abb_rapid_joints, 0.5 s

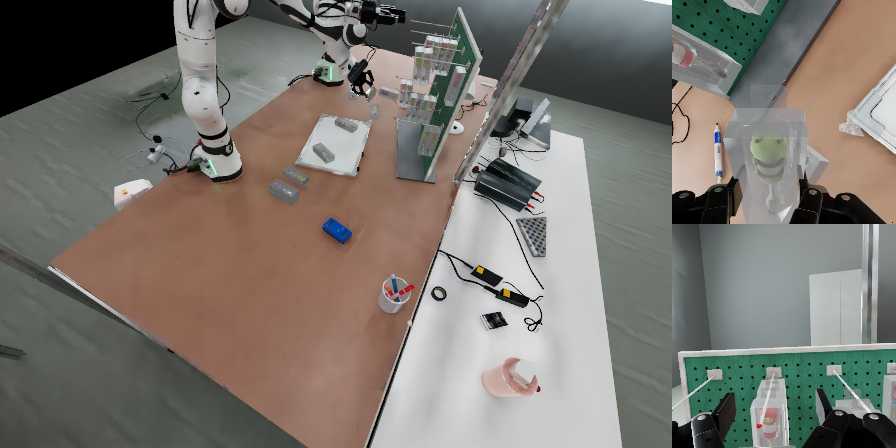R joints 44 14 18 -97 -115 134 119, 504 103 545, 94 34 -1, 34 -94 0, 72. L joints -23 1 -31 -150 78 134 -82, 364 249 144, 67 23 -71, -39 -70 -60, 46. Camera 851 -1152 876, -24 55 -80, 88 47 6
T_ROB_R: MoveAbsJ [44.2,14.3,17.8,-97.4,-114.7,133.6,119.2], vmax, fine, tool0;
T_ROB_R: g_MoveTo 72.2;
T_ROB_L: MoveAbsJ [-23.0,1.2,-31.2,-150.3,77.8,133.9,-82.0], vmax, fine, tool0;
T_ROB_L: g_MoveTo 46.0;

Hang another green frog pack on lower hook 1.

T_ROB_R: MoveAbsJ [44.2,14.3,17.8,-97.3,-114.7,133.6,119.2], vmax, fine, tool0;
T_ROB_R: g_MoveTo 71.8;
T_ROB_L: MoveAbsJ [-23.4,-1.2,-31.5,-147.4,75.2,130.4,-102.9], vmax, fine, tool0;
T_ROB_L: g_MoveTo 6.8;
